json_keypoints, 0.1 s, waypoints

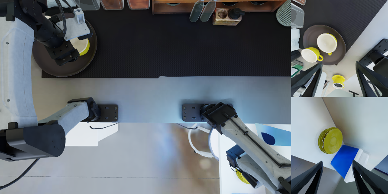R -259 -453 161, -40 -59 -70, -39 -58 71, 70. L 208 261 474, 10 6 -99, -87 -49 -12, 80. Camera -4 -5 997, 10 3 -99, 0 -100 -3
{"right": {"points": [-211.3, -382.4, 245.9, -241.4, -427.0, 129.6, -276.8, -479.2, 193.3]}, "left": {"points": [196.7, 253.5, 593.6, 164.9, 236.7, 468.6, 251.9, 285.6, 480.2]}}

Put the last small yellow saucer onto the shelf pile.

{"done": true}
